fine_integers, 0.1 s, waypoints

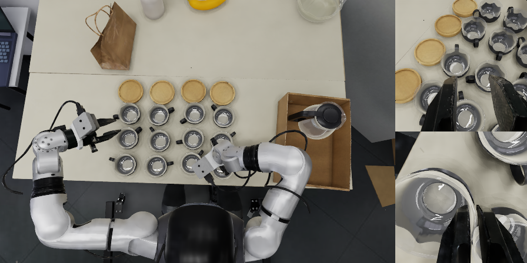R 199 -47 61, -7 8 -99, 80 60 -1, 4. L 274 248 212, 41 -72 -56, -87 -49 1, 26. Camera 142 1 896, 18 2 -98, 3 -100 -1
19946,-4709,6059,-13584,-27226,-586,428,27373,24798,21197,20896,-12147,11076,2625

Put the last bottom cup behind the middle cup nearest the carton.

20072,-4788,4436,-13643,-27256,-598,52,27371,24726,21252,20794,-12235,10999,2676
